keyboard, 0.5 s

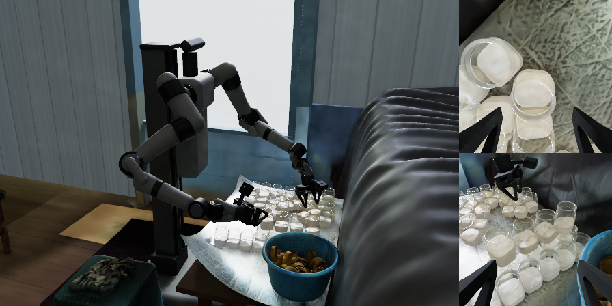R 109 745 1410, 74 27 61, 64 0 -77, 74. L 370 872 1721, 16 95 -25, -86 0 -52, 65. Base. Camera 978, 0 34 94, 100 0 0

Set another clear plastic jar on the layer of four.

R> x1 L> d4 f3 w1
